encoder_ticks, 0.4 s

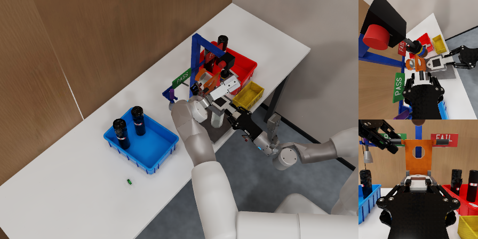R joints 16 10 -58 -73 6 -26 -57, 514 -37 162, 98 -2 21, -2 -100 0, 26. L joints -76 34 79 -70 -24 1 -40, 600 20 246, 38 -72 -58, -82 2 -57, 46. Camera 168 610 1183, 37 -40 -84, -73 -68 0
2234,2161,1391,1215,2120,1757,1405,26,1188,2434,2947,1254,1775,2059,1593,46

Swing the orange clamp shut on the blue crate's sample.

2234,2163,1390,1215,2120,1757,1404,48,1190,2434,2948,1252,1776,2059,1596,16
